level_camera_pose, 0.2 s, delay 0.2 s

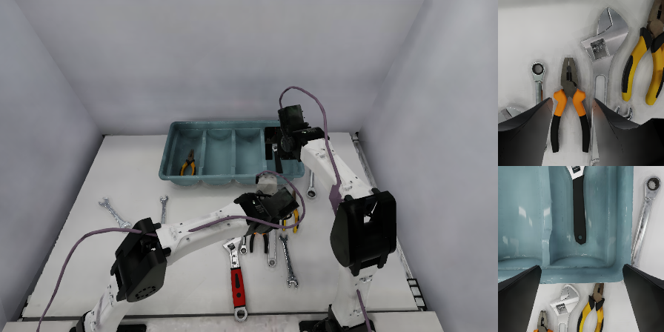R 123 635 552, -1 73 68, 100 0 2, 92. L 42 728 365, 4 76 65, 100 0 -5, 47. Camera 799, 0 79 62, 100 0 0
R531659388499573568600500502092 L511682341504576565600500495047

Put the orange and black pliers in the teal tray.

R531659388499573568600499502093 L510683342501575566600501496047
